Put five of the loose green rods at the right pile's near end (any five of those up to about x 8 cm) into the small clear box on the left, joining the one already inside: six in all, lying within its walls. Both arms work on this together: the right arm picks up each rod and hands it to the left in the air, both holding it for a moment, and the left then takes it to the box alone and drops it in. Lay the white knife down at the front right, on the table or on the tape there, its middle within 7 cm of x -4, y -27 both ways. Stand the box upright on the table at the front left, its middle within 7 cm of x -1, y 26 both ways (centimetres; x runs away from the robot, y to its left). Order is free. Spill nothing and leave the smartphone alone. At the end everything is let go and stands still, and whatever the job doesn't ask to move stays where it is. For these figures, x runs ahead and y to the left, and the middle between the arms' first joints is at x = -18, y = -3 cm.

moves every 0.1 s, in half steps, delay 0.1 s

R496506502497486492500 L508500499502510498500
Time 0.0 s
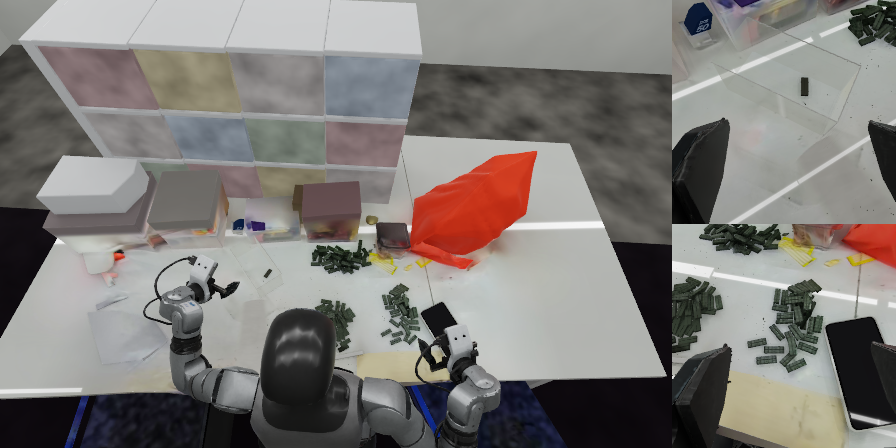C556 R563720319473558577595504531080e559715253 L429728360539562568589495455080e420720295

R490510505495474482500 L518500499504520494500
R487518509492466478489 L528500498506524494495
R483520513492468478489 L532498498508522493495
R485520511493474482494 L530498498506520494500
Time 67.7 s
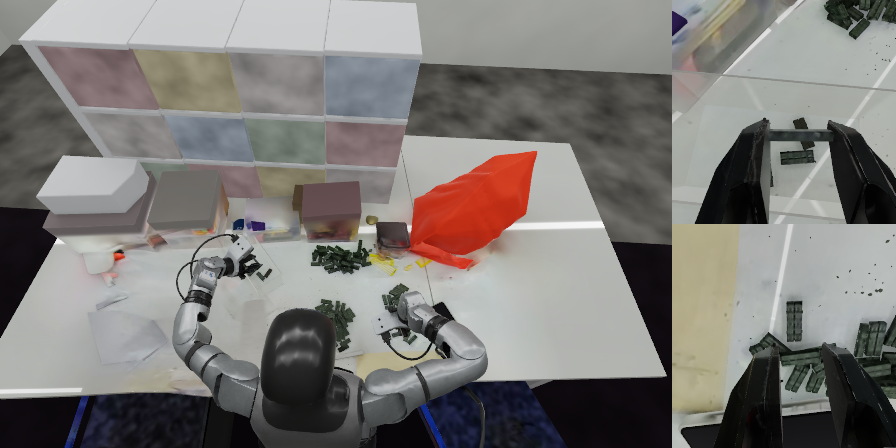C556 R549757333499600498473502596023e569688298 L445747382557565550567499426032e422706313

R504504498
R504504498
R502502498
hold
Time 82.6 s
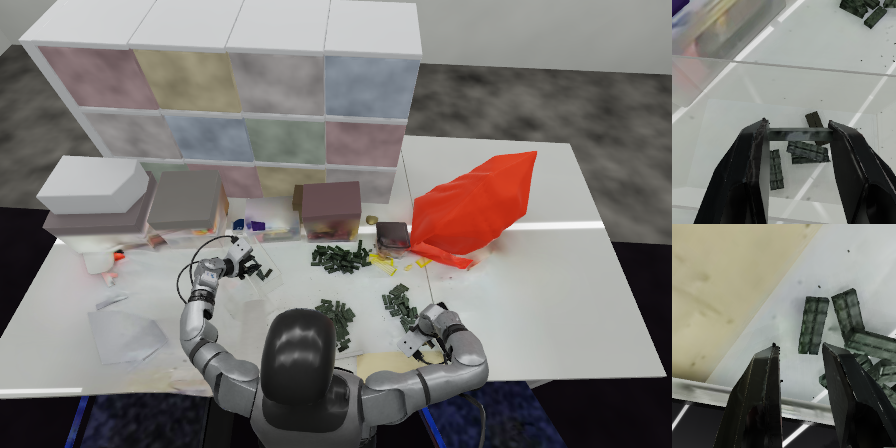C556 R563768328500600499435500576024e571692295 L444752383556566551567499426033e425708315

R498506494498500500476 L504508496498500500514
R498504494498500500476 L506508496498500500514
R498504494498500500489 L506506496498502500512
R496504494498498500490 L504504498
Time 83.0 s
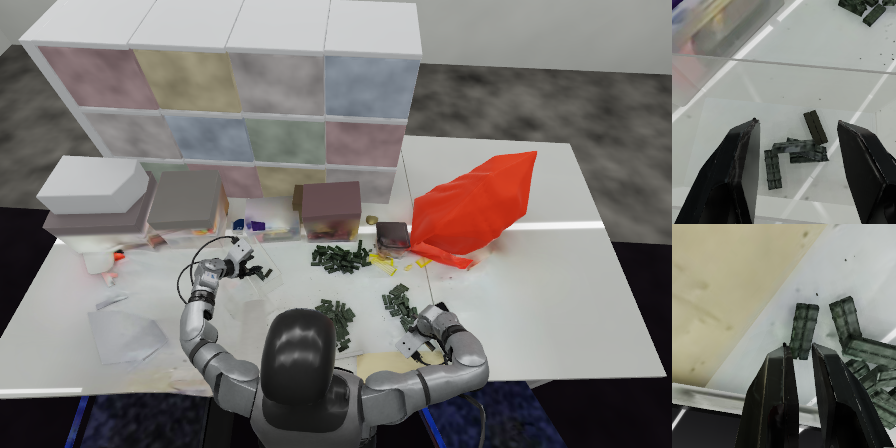C556 R563768328500600500435500576011e571692294 L444752383556566550567499426045e425708315

R498504494498498500490
R498504494
R498504494
R490488497498498504490 L514490495500504498500
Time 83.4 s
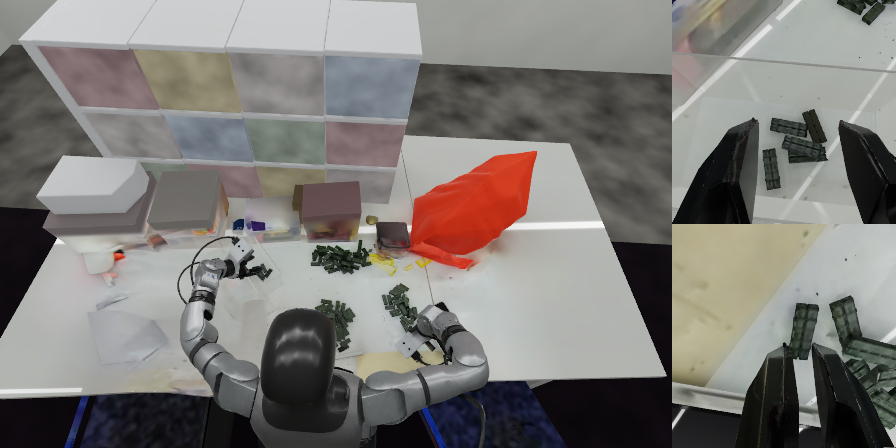C556 R563768328500600500435500576011e571692294 L444753383556566550567499426045e425709315

R484472501500496506490 L527482488500508496500
R467448510505490518490 L552464476499520488500
R456428527512488525490 L564452469499530482500
R436414533514484531490 L579438462498536478505
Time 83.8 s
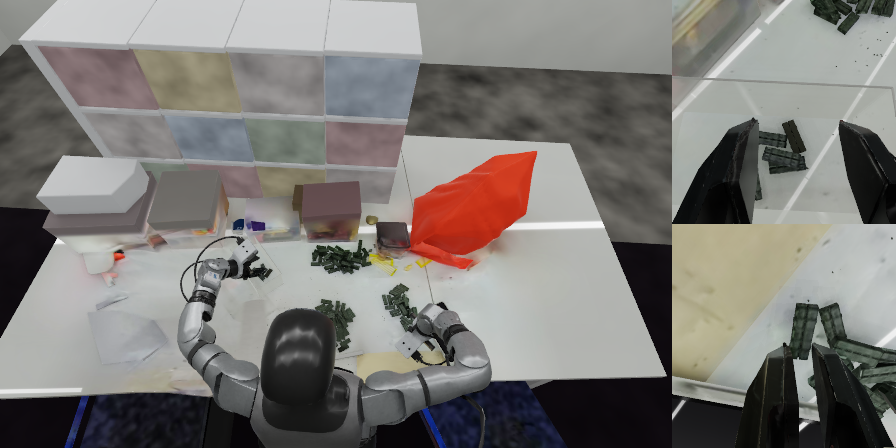C556 R560763328496600500432497573011e571689293 L450750380562564544561496420045e424708314

R426408535514482533490 L587430460498538478505
R420402536512482533490 L593422459498538478505
R420402536512482533490 L595422459498538478500
R418402536512482533490 L595424457498538478500
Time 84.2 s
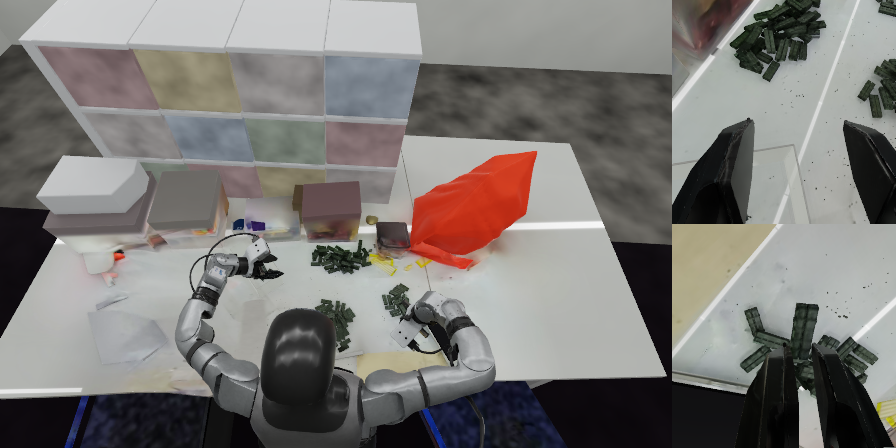C556 R549749334478597505426480565011e571684293 L465739373578557527540488409051e423706315

R421402538514484533490 L597426455498538478500
R419402538514484533490 L599428453498538478500
R417402538514482533490 L595428451496538478500
R417400540512482533490 L595428451496540478500
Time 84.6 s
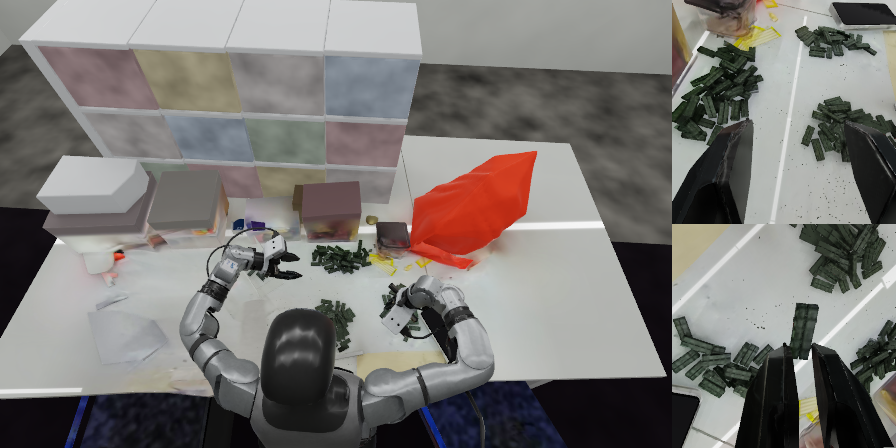C556 R536734339461592508425463554011e570682296 L481727366588547508517484403052e426704318

R417400540513484535490 L593430451496540478500
R419398540513484535490 L593432451496540478500
R421398538515484535490 L591430451496538478500
R426406535515484535490 L579438458494538478500
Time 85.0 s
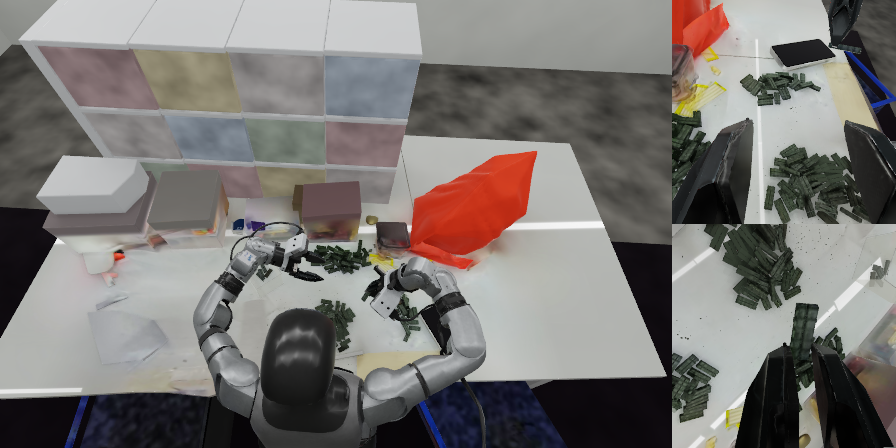C556 R522719345445583508427447543011e567682302 L498716358592536485491482402052e433703324

R436414531515484535490 L567444463495536480500
R461440521510490525490 L539466481497522486500
R481460511507496516490 L516482493499510492500
R494474504505500508490 L502492500
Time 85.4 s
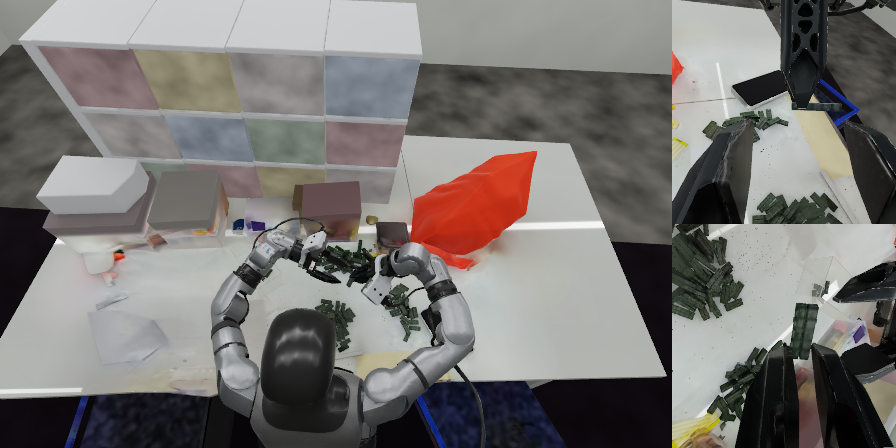C556 R513709350433574508433435535011e563683308 L509708352591526468472482406052e442701328

R492478503504498506490 L504492498
R492478503504498506490 L504492498
R492478505504498506490 L504492498
R494484502502500506490 L502494498
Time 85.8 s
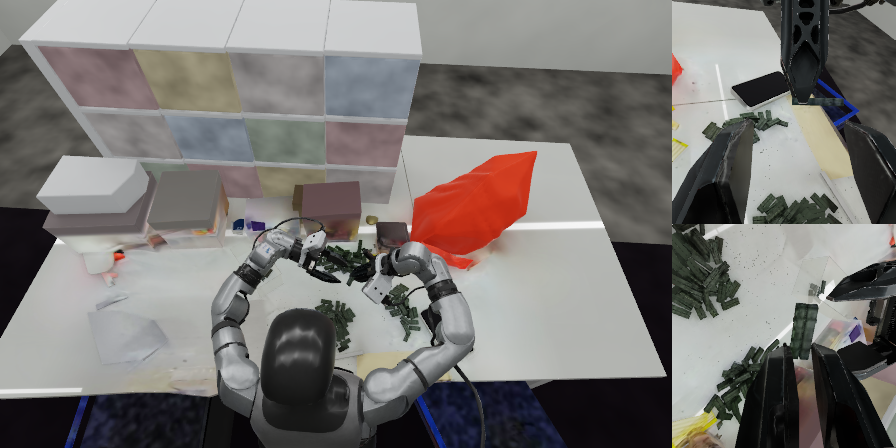C556 R513708350432573508433434534011e563683308 L509708352591526467472482406052e442701328

R496492502 L502494500
R498496500 L502494500
L500496500
hold
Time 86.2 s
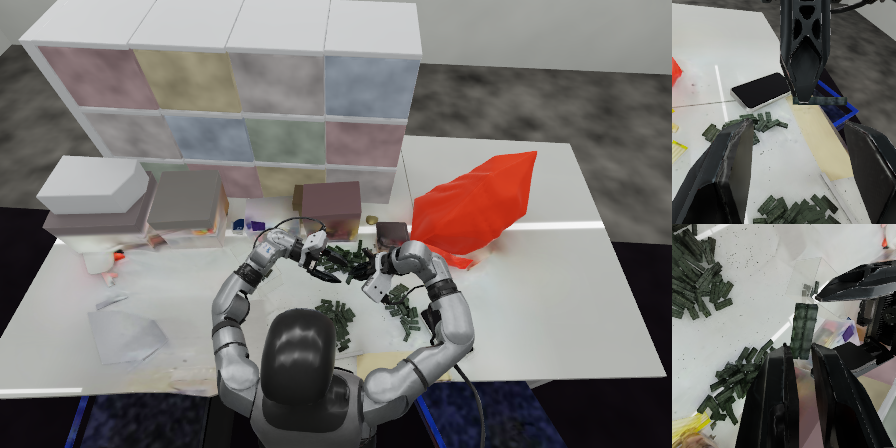C556 R512707350431571509434432533011e563683309 L509707352591525467471482406052e442701328

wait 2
L507500489
L515502481
L516502477
L513502481
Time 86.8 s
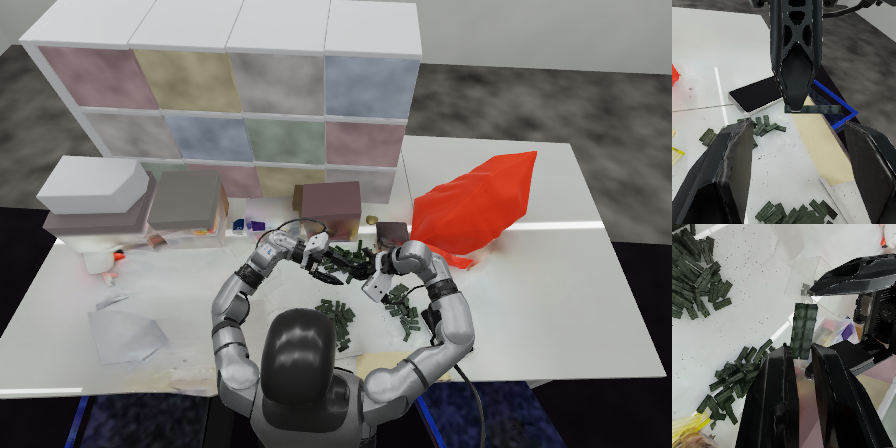C556 R512706350430571509435432534011e563682309 L511707350591525467470483406052e442702328

L511502485
L505504490
L508506493
L510506495
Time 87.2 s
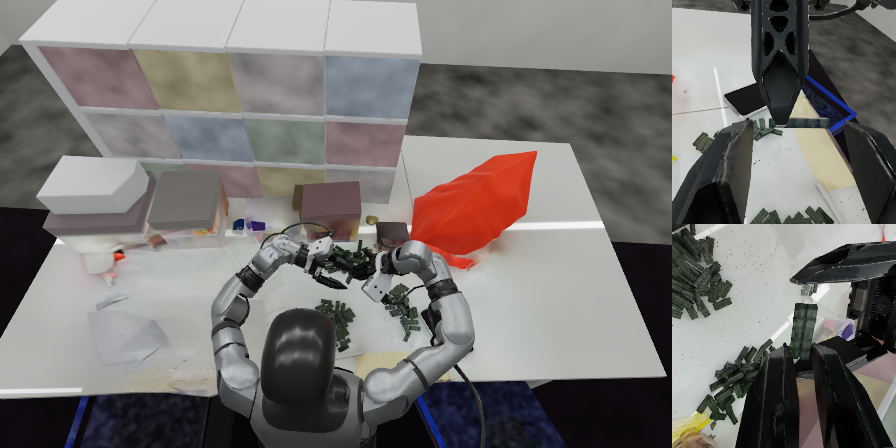C556 R512706350430571509435432534011e563682309 L513707348591525467470483406052e442702328

L514506493
L512506493
L508506493498500502460
L502506498498500502460
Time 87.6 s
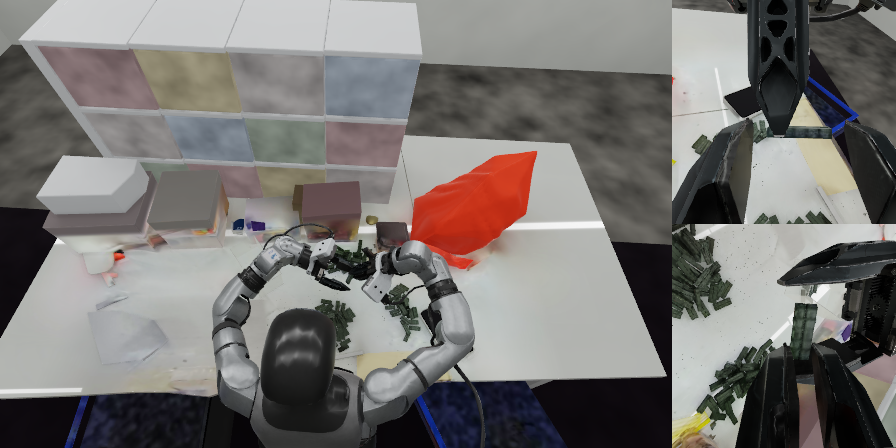C556 R512706350430571509435432534011e563682309 L514707347591525467471483406045e442703328

L502506498498500502462
L500504498498502502469
L500504496498502502469
L500504496498502502469
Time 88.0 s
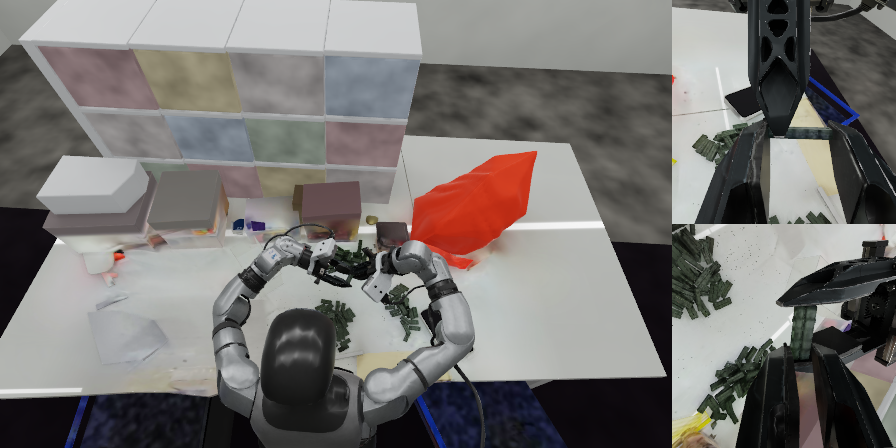C556 R513706351430571509435432534011e563682309 L515707347591525468471483406032e442703328

L500504496
L500504498
L500504498
L500504498
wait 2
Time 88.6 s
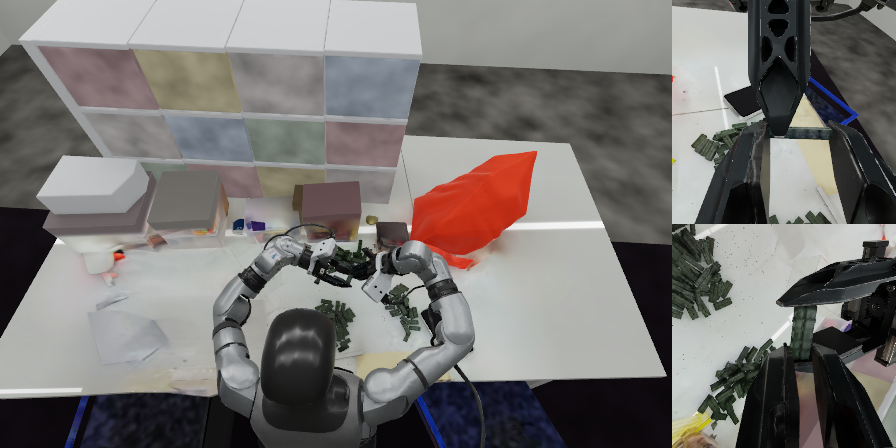C556 R513707351430571509435432534011e563683309 L515707347591525467471482406032e442703328

R500500500502498500514
R500498500502498500514
R500498504500502500511
R500502504 L500496506504496498490
L500496506504496498490
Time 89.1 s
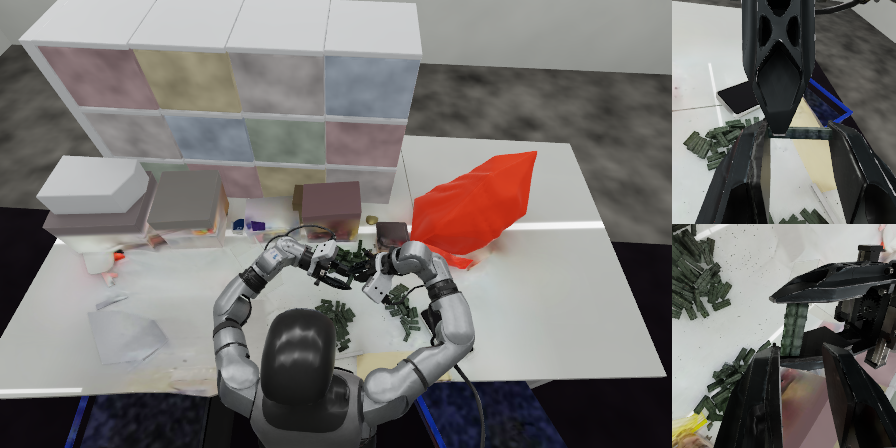C556 R512706350430571509434432532023e563682309 L515708346590526465470481407032e443703328

L500494504
L498494502
L498496502
hold
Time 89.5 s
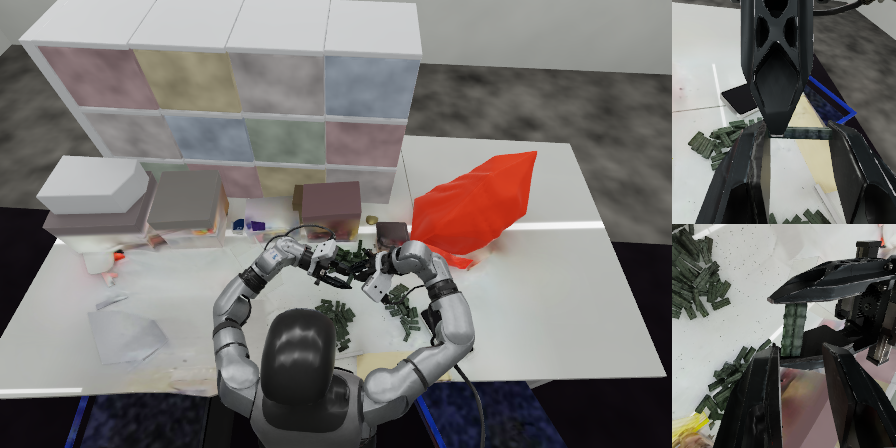C556 R512706350430571509435432533024e563682309 L515708347591526467471482406032e442703328

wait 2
L484514529498484502490e490506495
L435560603497444512490e464520481
L349622681496392528490e435532459
L370598646498414526490e449522466
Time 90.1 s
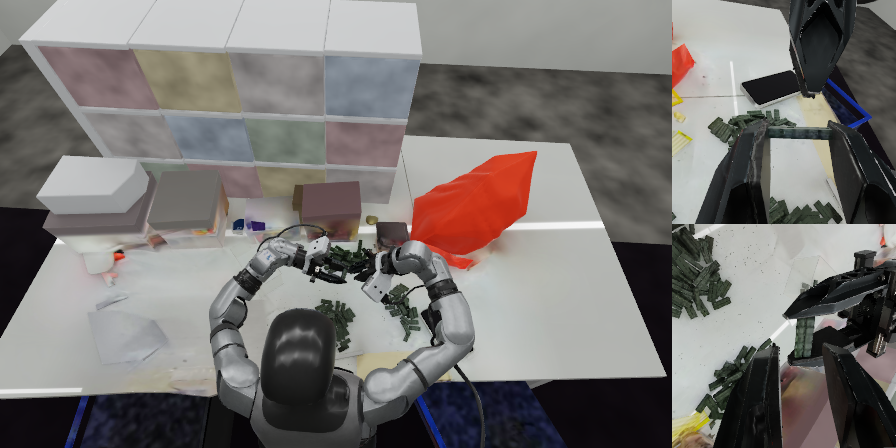C556 R512706351430571509435432533024e563682309 L508715357594529485491479403032e439705326

L302618641501400540490e443518456
L230638624500388556490e438514444
L270610591500410548490e448510454
L281578550501426546490e461500461
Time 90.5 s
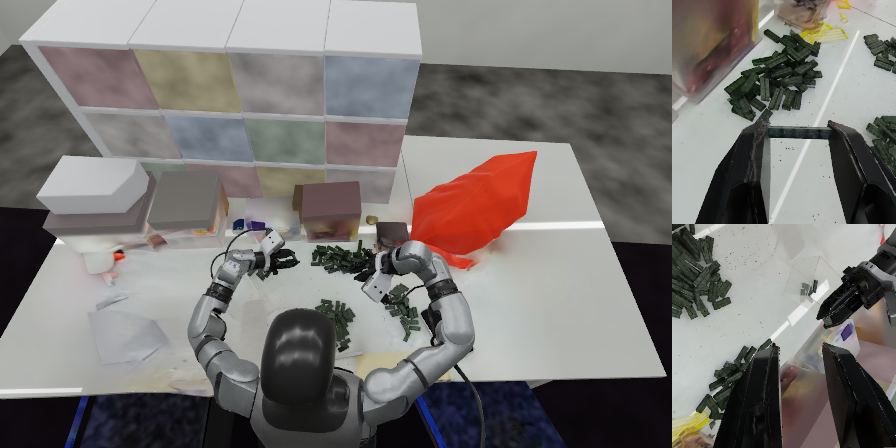C556 R512706350430571509435432533024e563682309 L470738380574553540555485418032e427709317

L331554522501446538490e472498470
L372542509498462528490e478498478
L452512505499486512490
L484504501500496504490
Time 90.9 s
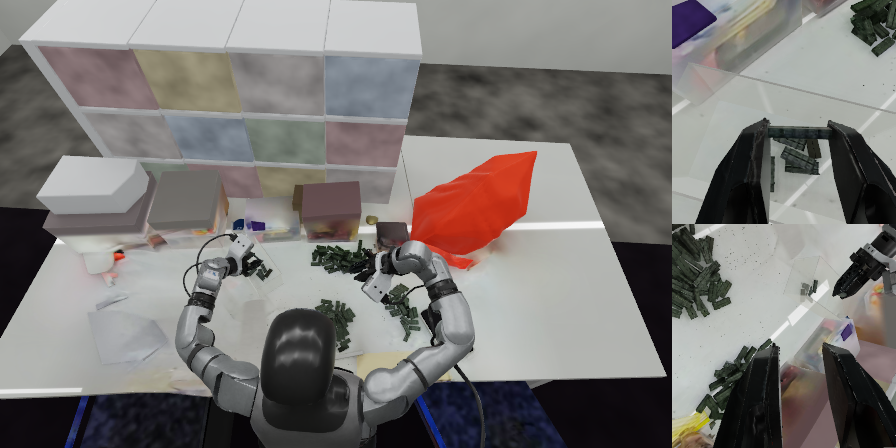C556 R512706350430571509435432533024e563682309 L445747384549565558578498437032e422709312

L492504499
L494504498
L494504498
L494504498
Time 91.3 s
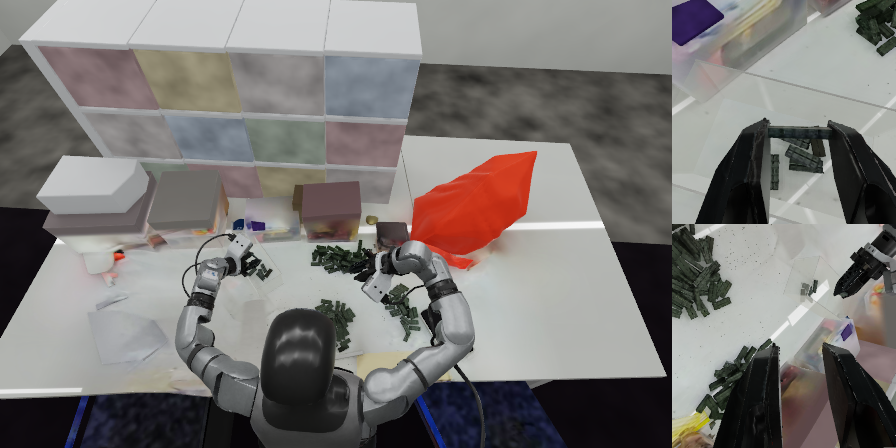C556 R512706350430571509435432533024e563682309 L444747385548565559578498438032e422709312

L496504498
L496504498
L498504498
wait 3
L500522500
L500544500
L500538502500500500515
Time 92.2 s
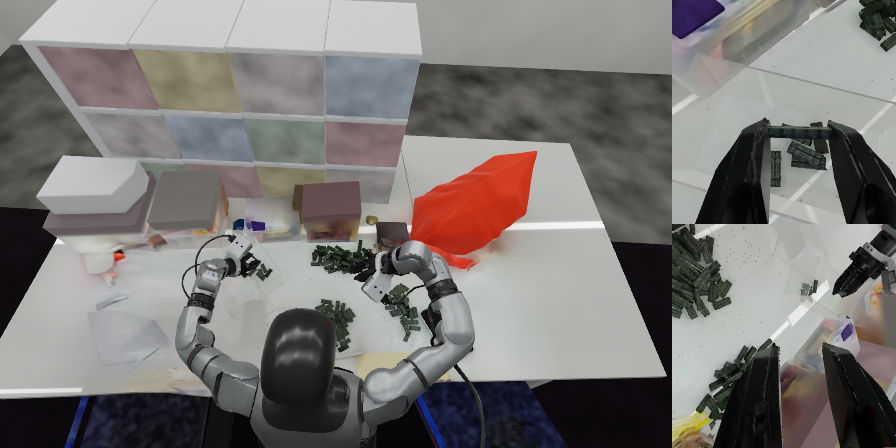C556 R512706350430571509435432533024e563682309 L443749384548565559579498438032e423710312

L502520502500500500515
L502504500500500500513
L508500499
L508500499
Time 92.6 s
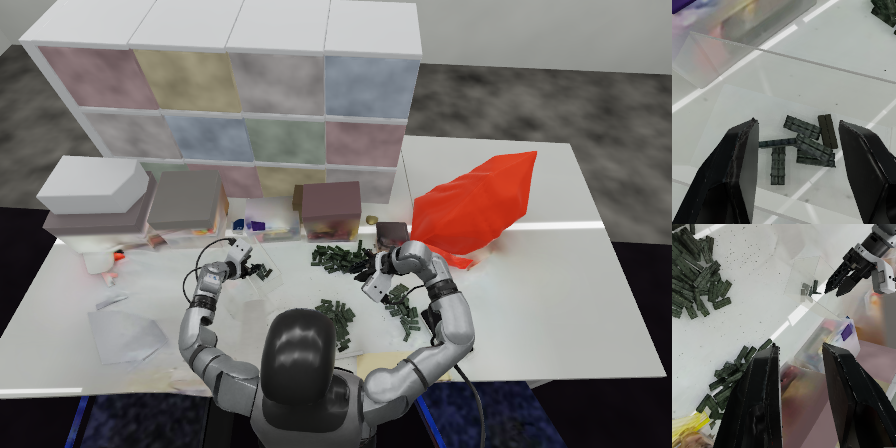C556 R512706350430571509435432533024e563682309 L442753384546566559579499439045e424711312

L508500499
L506500500
L513490487492506507500
L520478474485510515500
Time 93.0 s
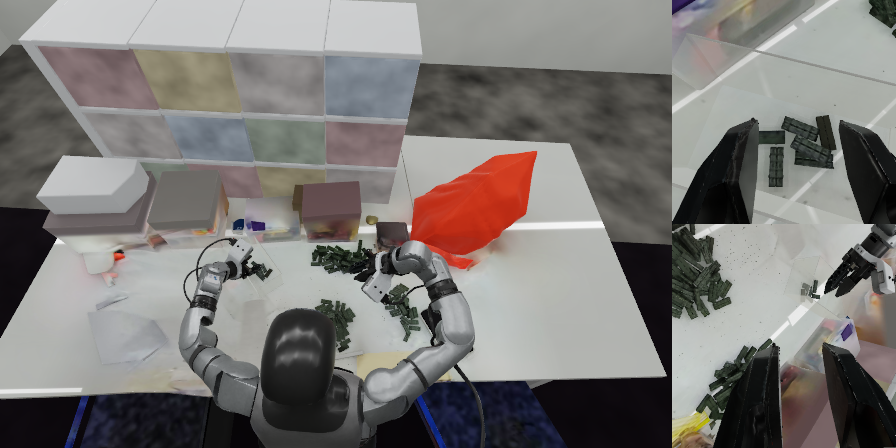C556 R512706350430571509435432533024e563682309 L443753384547566559579499438046e423711312

L527474462476516524500
L529476458472516528500
L529488452468518530500
L522496448468516532500
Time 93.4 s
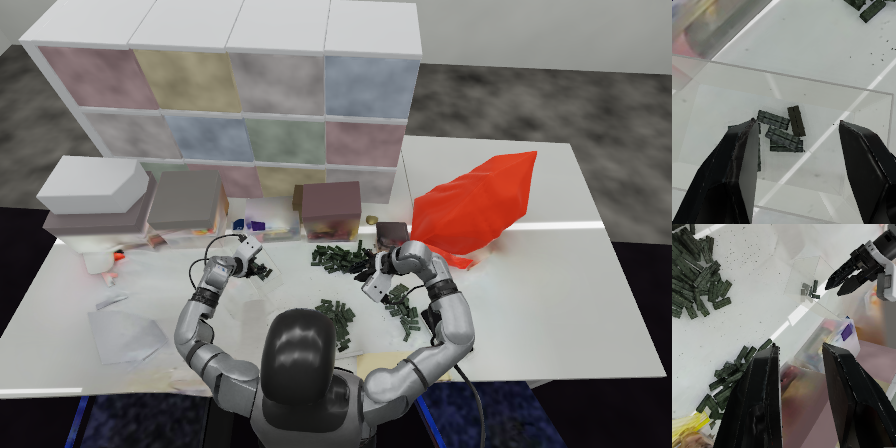C556 R512706350430571509435432533024e563682309 L448747379542578546573501431046e423706314

L509502463478510524500
L506502469481508519500
L506500473483508517500
L510498475485508517500
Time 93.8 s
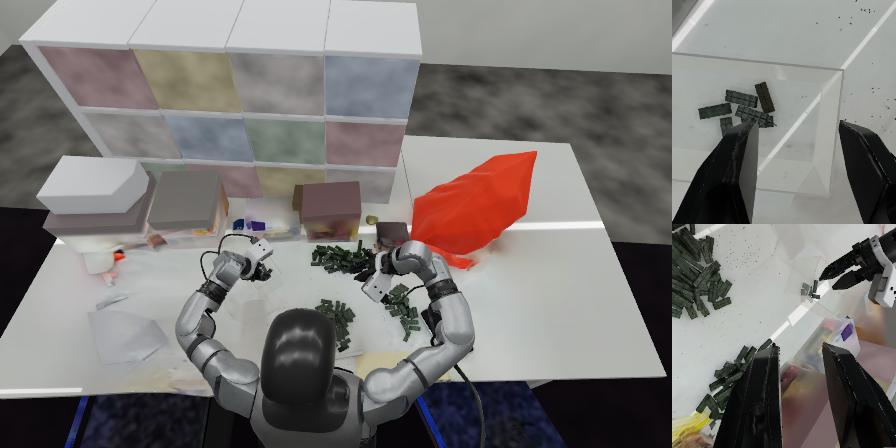C556 R512706350430571509435432533024e563682309 L451747372534589531567501425046e424702317

L510502477487506515500
L509502483487506515500
L507500485487508515500
L507500485487508515500
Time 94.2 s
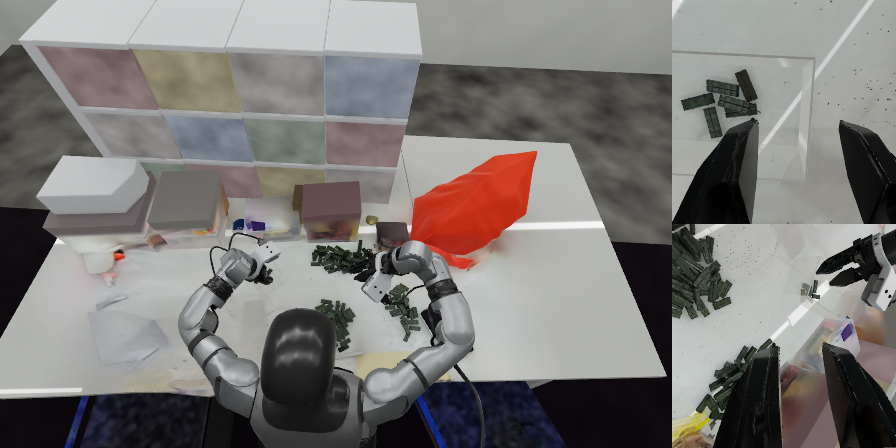C556 R512706350430571509435432533024e563682309 L454746368528594522562500422046e426699320

L503502486487506515500
L503502490489504513500
L500502496495502508500
L496502500
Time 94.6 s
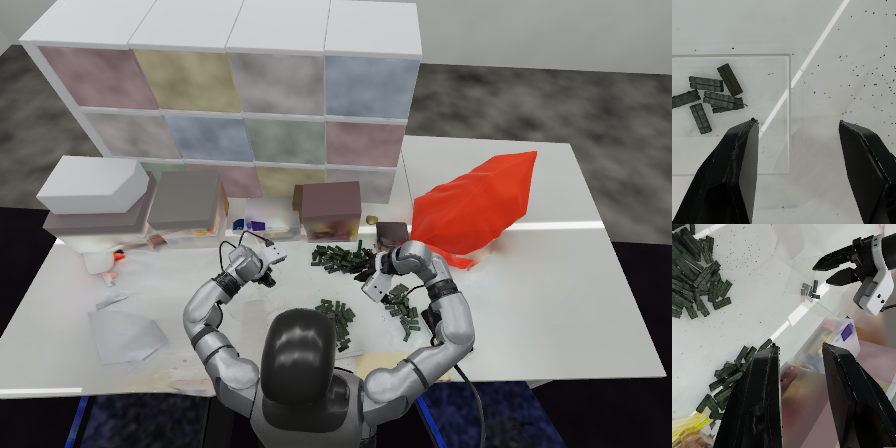C556 R512706350430571509435432533024e563682309 L455746366521597514558499419046e429697322

L496498504
L496498504
L496498504
L496498504
L496498504
L498498504
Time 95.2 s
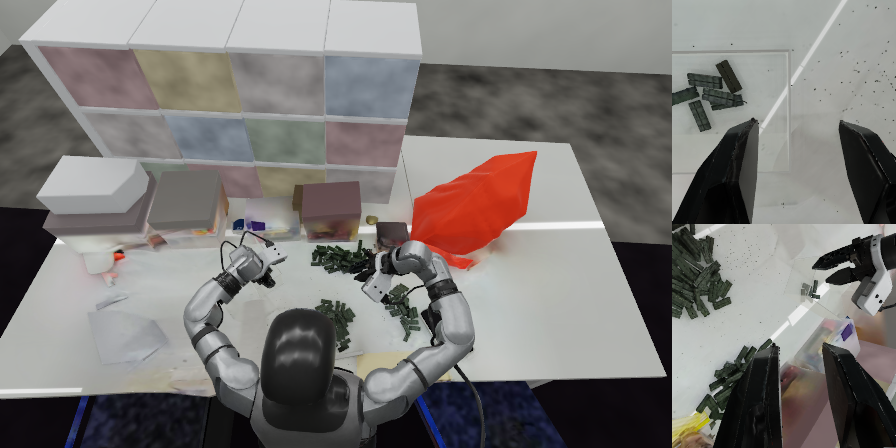C556 R512706350430571509435432533024e563682309 L455747366520597514558499419046e429697322

L498498502
hold
hold
hold
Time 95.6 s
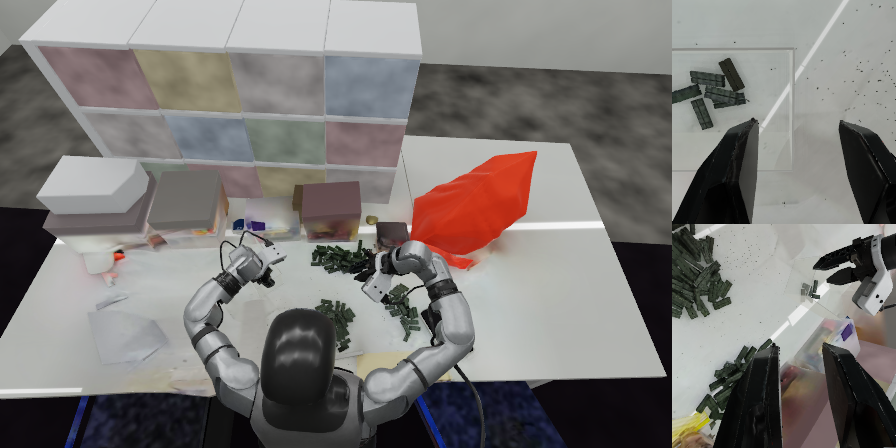C556 R512706350430571509435432533024e563683309 L454747366520597514559500419046e429697322

Re500500500
R498506498496502500500e500502500
R494516496490506501500e502504500
R490526495482512499500e502506498
R485534493478516500500e504506498
R485544491474520500500e504508496
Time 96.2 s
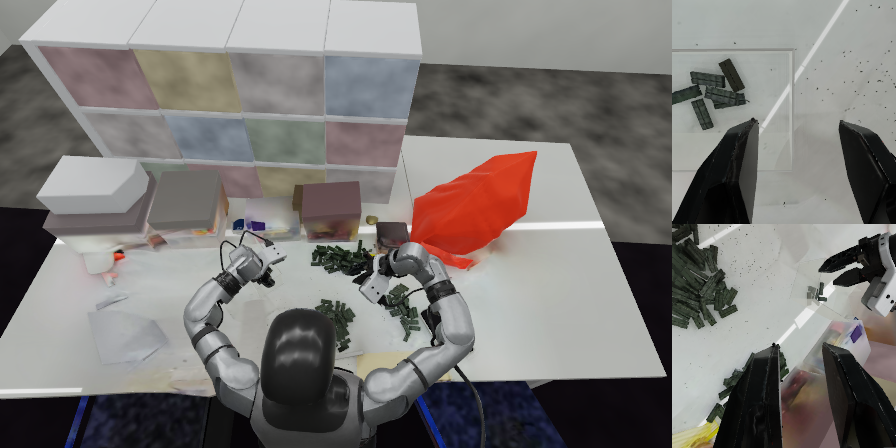C556 R511710350431572507436435541024e563683308 L454747366520597514559500419046e429697323

R485552489472524498500e506510494
R487560487468526494500e506512494
R489568483467528492500e506512494
R492574477467530490500e505514492
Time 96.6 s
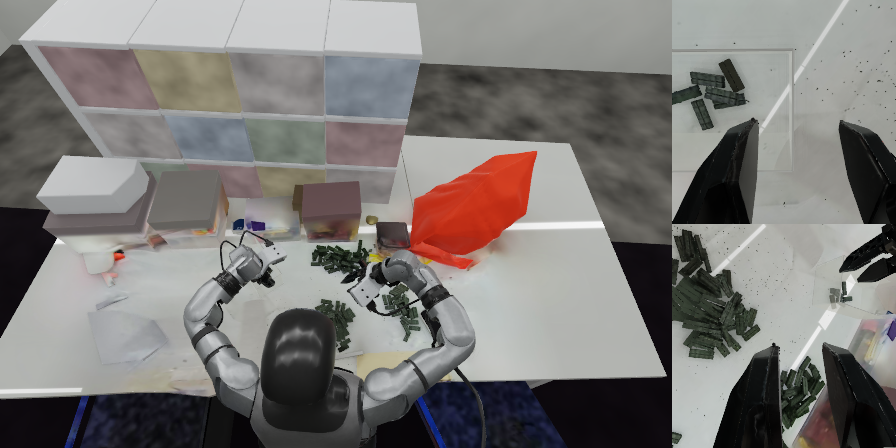C556 R508719347432574502442445560024e564685307 L454746366520597514559500419046e429697323

R496580468467532486500e507514489
R502582466469532482500e507512489
R509584461470532480500e507512489
R515584455472532478500e507512489
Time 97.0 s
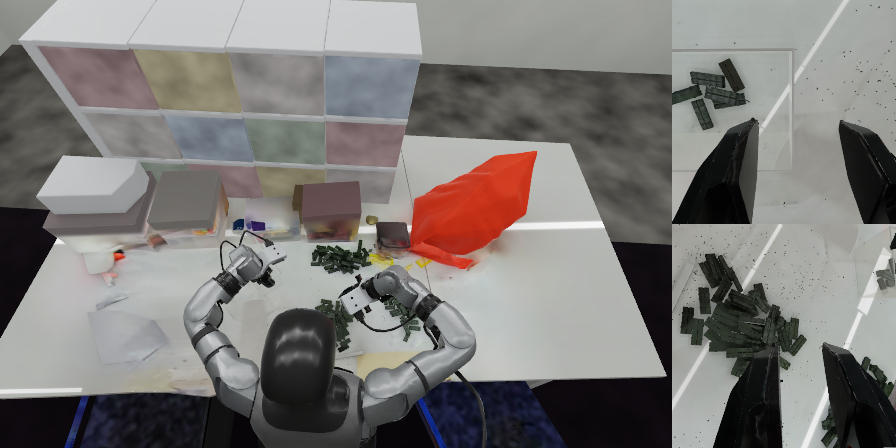C556 R507732341438578498452464580024e565688306 L454746366520597514559500419046e429697322

R518580449476530476500e507512487
R524576446478526474500e505512490
R528570444482524471500e505512490
R532562446484520471500e505510490
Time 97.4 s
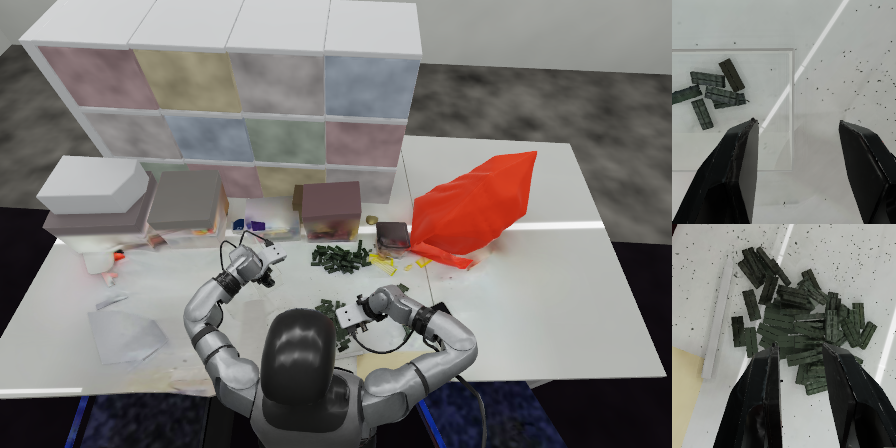C556 R510746332448585495464483592024e566690304 L454746366520597514559500419046e429697322

R532552446486518473500e505510490
R532544450490514475500e505508490
R531536454492512478500e503506492
R527528462495508480500e504506494
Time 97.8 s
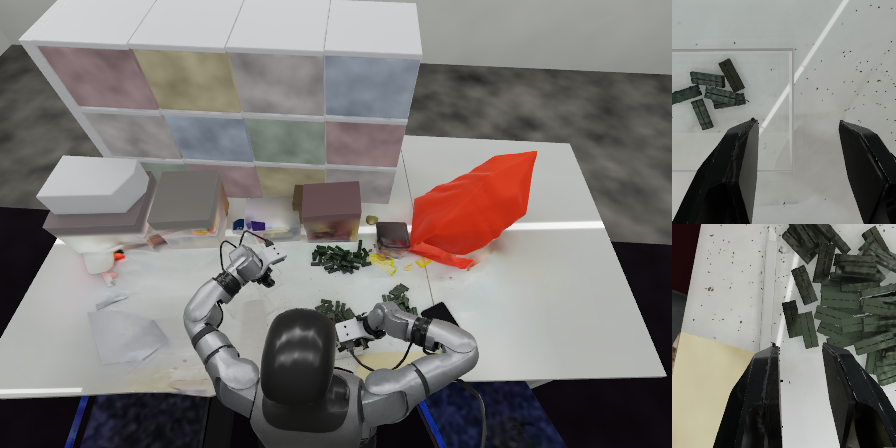C556 R514754322459591491473497596024e567692303 L454746366520597514559500419046e429697322

R522522470495504484500e502504494
R515514481497502490500e502504496
R507508489e500502498
R502506494
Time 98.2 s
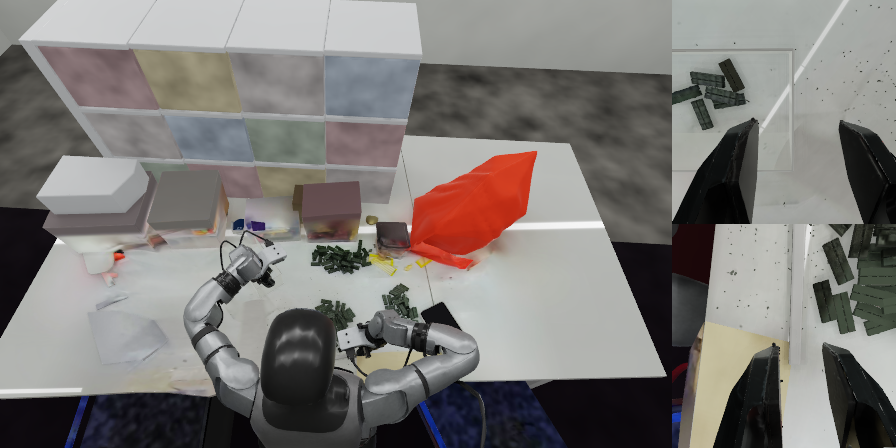C556 R517757318466593490477502597024e567692302 L454746366520597514559500419046e429697322

R502504498
R502504498
R502502498
R502502498
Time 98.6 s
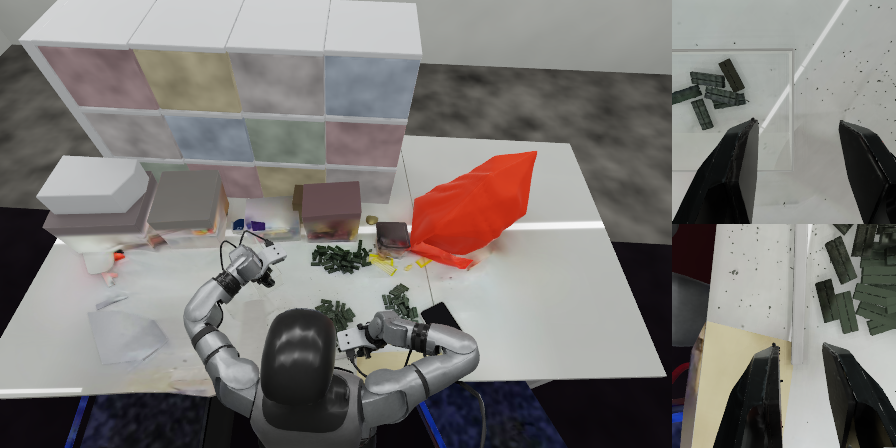C556 R517757318466594490477502597024e568693302 L454746366520597514559500419046e429697322

hold
hold
hold
hold
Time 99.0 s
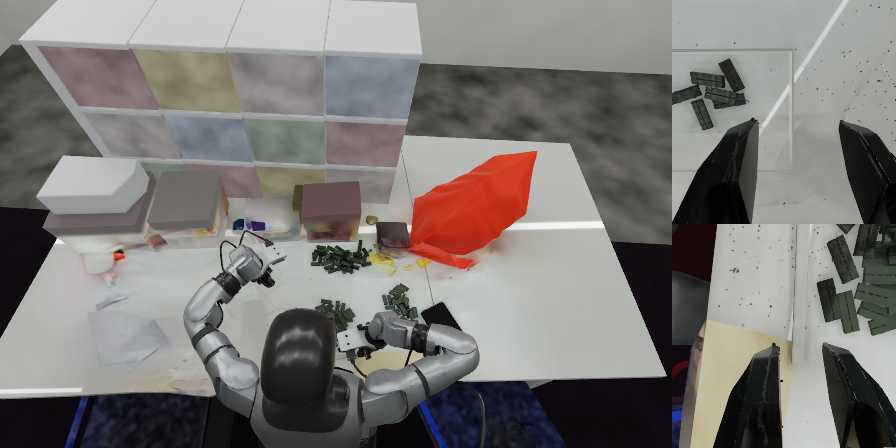C556 R517757318467594490476502597024e567693302 L454746366520597514559500419046e429697322

hold
R498512500 L500506502
R496524498 L500514504
R494534500 L498520506
R498524502 L498520504
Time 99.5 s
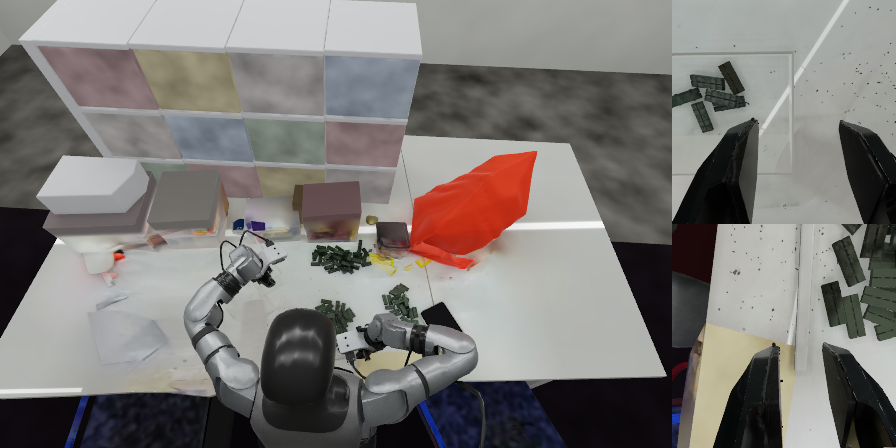C556 R517760317467594489475502597024e567694302 L455747366521597514558499419046e429697323

R500520504502498500500 L498524502
R500520504 L498532502498498502500
R498526502 L498538500
R498518502 L498526502
